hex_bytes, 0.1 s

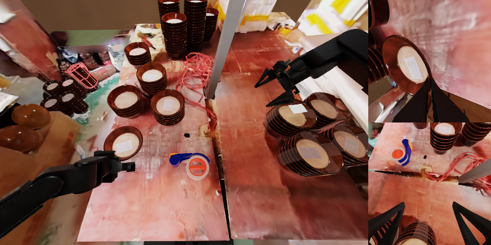R 311 370 340, -60 79 -9, -14 0 99, 99. L -265 504 118, 0 90 44, 0 44 -90, 5. Base. Camera 599, 0 87 50, 100 0 0

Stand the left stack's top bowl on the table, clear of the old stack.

80080080080080080001981F7CD80984682B80DFFF800800800
